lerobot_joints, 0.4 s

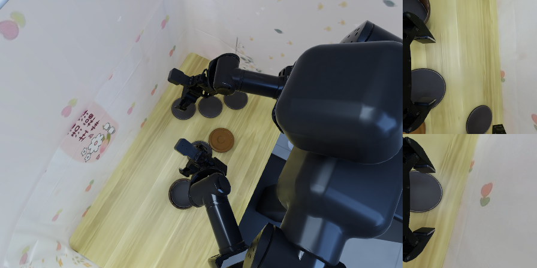R joints -7 -10 18 -90 -14 57 -3, 498 -142 68, 57 16 -80, 28 -96 0, 103. L joints 7 23 -40 -105 55 38 53, 332 70 50, 54 -4 -84, -7 -100 0, 103. Camera 185 221 1087, 14 -25 -96, -88 -48 0
{"right_j1.pos": -6.6, "right_j2.pos": -9.9, "right_j3.pos": 18.4, "right_j4.pos": -90.5, "right_j5.pos": -13.7, "right_j6.pos": 56.6, "right_j7.pos": -2.8, "right_grip.pos": 96, "left_j1.pos": 6.9, "left_j2.pos": 22.6, "left_j3.pos": -40.0, "left_j4.pos": -105.3, "left_j5.pos": 54.5, "left_j6.pos": 37.7, "left_j7.pos": 52.6, "left_grip.pos": 96}

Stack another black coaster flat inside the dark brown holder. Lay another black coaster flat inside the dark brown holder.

{"right_j1.pos": -13.6, "right_j2.pos": -10.3, "right_j3.pos": 24.8, "right_j4.pos": -79.1, "right_j5.pos": -19.6, "right_j6.pos": 54.0, "right_j7.pos": -5.5, "right_grip.pos": 97, "left_j1.pos": 2.4, "left_j2.pos": 14.2, "left_j3.pos": -39.1, "left_j4.pos": -96.9, "left_j5.pos": 57.4, "left_j6.pos": 41.2, "left_j7.pos": 56.7, "left_grip.pos": 98}
